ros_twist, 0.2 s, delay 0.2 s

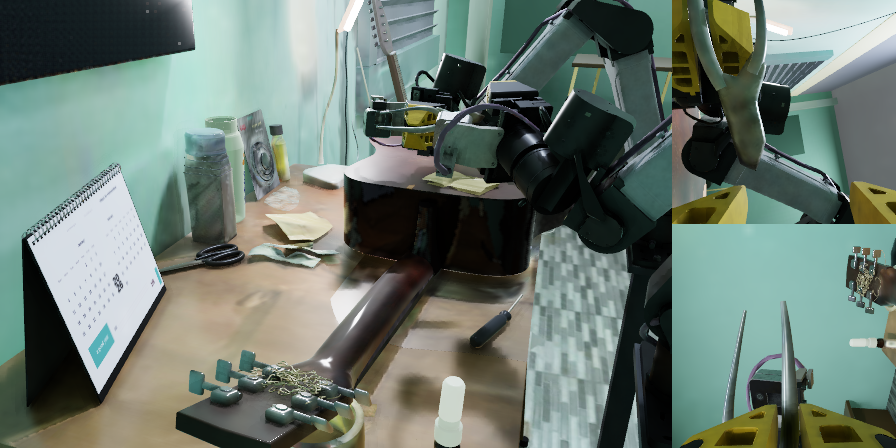R 361 54 245, -1 100 8, 4 8 -100, 10. L 253 78 278, 53 -81 26, -13 23 96, 50. Camera 136 891 433, 36 -86 -36, -92 -38 1

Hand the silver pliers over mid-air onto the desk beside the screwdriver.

right_twist: {linear: {x: 0.000, y: -0.001, z: -0.001}, angular: {x: 0.01, y: 0.01, z: 0.01}}
right_gripper: {position: 0.000}
left_twist: {linear: {x: 0.000, y: 0.000, z: 0.000}, angular: {x: 0.00, y: 0.00, z: 0.00}}
left_gripper: {position: 0.051}
